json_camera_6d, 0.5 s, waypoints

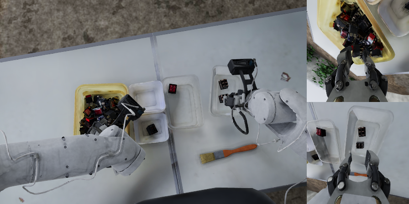R 243 -10 1029, -23 -11 97, 97 -8 22, 41. L -143 90 983, -27 -8 96, 69 68 25, 29. Camera 1078, 0 -22 -97
{"right": {"position": [0.243, -0.010, 1.029], "rotation": [-0.050, -0.992, -0.119, 0.973, -0.075, 0.218], "gripper": 0.041}, "left": {"position": [-0.143, 0.090, 0.983], "rotation": [0.669, -0.733, 0.123, 0.694, 0.675, 0.249], "gripper": 0.029}}

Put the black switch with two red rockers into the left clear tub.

{"right": {"position": [0.332, -0.051, 0.953], "rotation": [-0.051, -0.991, -0.127, 0.972, -0.078, 0.221], "gripper": 0.041}, "left": {"position": [0.047, 0.021, 0.968], "rotation": [0.778, -0.629, -0.012, 0.624, 0.769, 0.143], "gripper": 0.016}}
